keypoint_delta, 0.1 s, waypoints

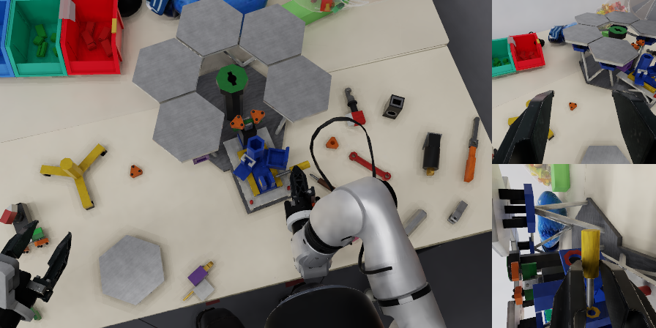R 90 849 258, -9 29 95, 10 95 -28, 13. L -263 663 117, 32 26 91, 95 -1 -33, 46. Camera 929, 0 95 31, 100 0 0

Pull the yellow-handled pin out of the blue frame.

R493477499517518496512494502 L500500499496499503504499500
